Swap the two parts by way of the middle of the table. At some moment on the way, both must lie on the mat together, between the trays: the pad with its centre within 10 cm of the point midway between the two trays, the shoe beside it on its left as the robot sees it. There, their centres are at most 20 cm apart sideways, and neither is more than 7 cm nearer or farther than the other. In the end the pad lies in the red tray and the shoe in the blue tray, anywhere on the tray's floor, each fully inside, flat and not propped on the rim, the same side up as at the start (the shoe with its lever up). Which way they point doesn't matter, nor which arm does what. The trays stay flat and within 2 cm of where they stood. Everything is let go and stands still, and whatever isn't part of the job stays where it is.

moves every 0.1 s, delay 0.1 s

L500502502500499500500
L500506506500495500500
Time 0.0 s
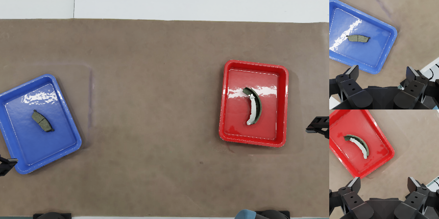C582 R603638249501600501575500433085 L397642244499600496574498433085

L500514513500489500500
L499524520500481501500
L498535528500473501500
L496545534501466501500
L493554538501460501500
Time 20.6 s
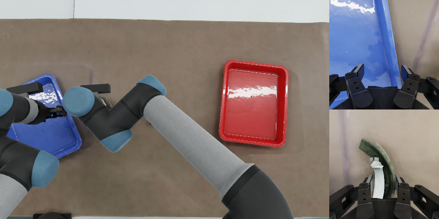C582 R447707275500600500600500507038 L402692271499600499598501522067

R501512499500500500528
R502509499500500500528
R502506499500500500528
R502495499500500500524
R502485499500500500509
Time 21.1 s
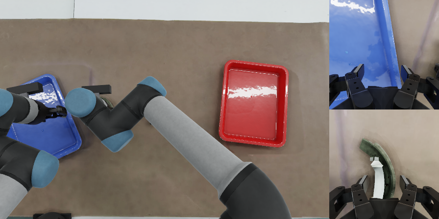C582 R447710275500600500600500507057 L402692271499600499598501522067

R501463500
R501442500
R500447501
R500459501
R500473501
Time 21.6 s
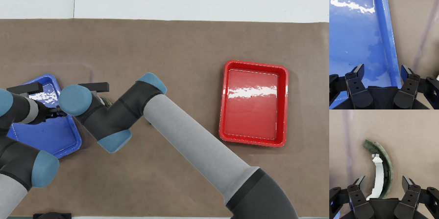C582 R447700274501600500600499507066 L402692271499600499598501522067

R500484501
R500490501
R500493501
R500495501
R500496500
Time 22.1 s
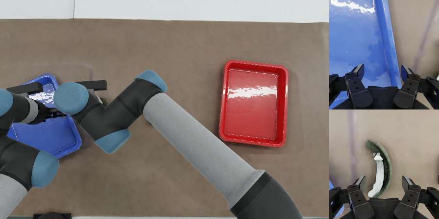C582 R447696274501600500600499507066 L402692271499600499598501522067

R501498500
hold
hold
R501502500
R501503500
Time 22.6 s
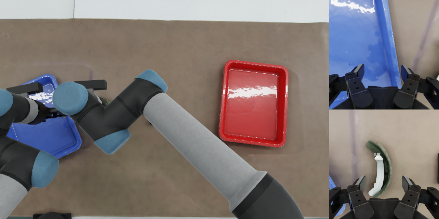C582 R447695275500600500600500507066 L402692271499600499598501522067

R501503500
R501503500
R501502500
R500502500
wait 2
R509503503
R532506509499497500500
R564511515499495500500
R595514517500492500500
R615517513500491500500
R617517507500491500500
R599514501500492500500
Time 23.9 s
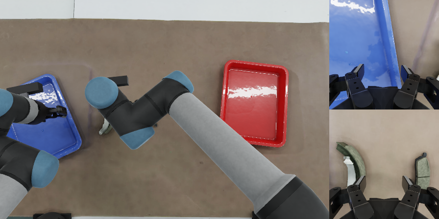C582 R468699278501600499599499512066 L402692271499600499598501522067

R569509498500495500500
R541504497501497501500
R521501498
R510499499
R504498500
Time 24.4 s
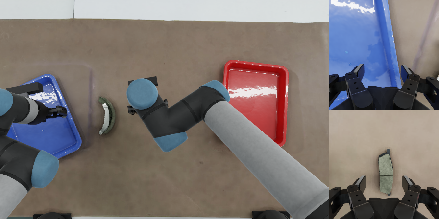C582 R488703278501600500598499517066 L402692271499600499598501522067

R501497500
R500497500
R499498500
hold
hold
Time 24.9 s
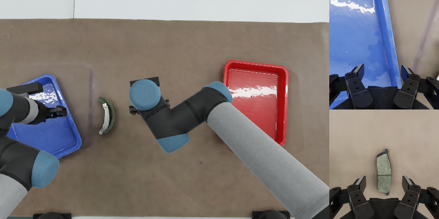C582 R489702278500600500598500518066 L402692271499600499598501522067

hold
L512502504500501500500
L545506512500504500500
L588512518500509500500
L628518519500512500500
L611516515500511500500
L619518507500511500500
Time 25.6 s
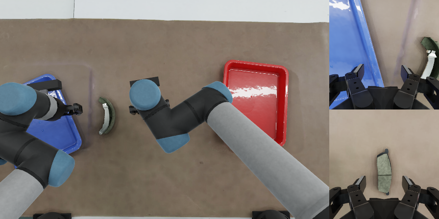C582 R489702278500600500598500518066 L418695274499600499599501516067

L600516501500509500500
L574512499500507500500
L548509498500504500500
L527505499
L514503500
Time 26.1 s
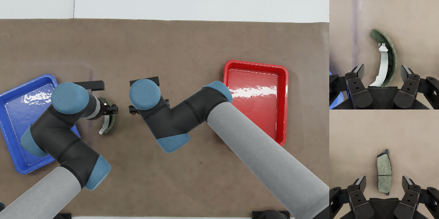C582 R489702278500600500598500517066 L444698275499600500600501508067

L508502500
L505502501
L503501501
L502501501
hold
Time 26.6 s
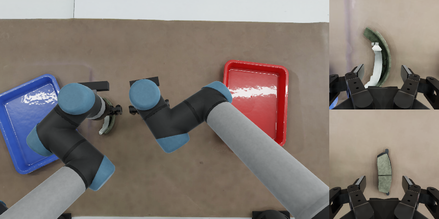C582 R489702278500600500598500518066 L447699275499600500600501507067

hold
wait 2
R501505500500499500494 L499506500500501500500
R501510499500498500494 L498512500500503500500
R502513499500497500494 L498516500500503500500
R502516499500497500490 L498520499500503500500
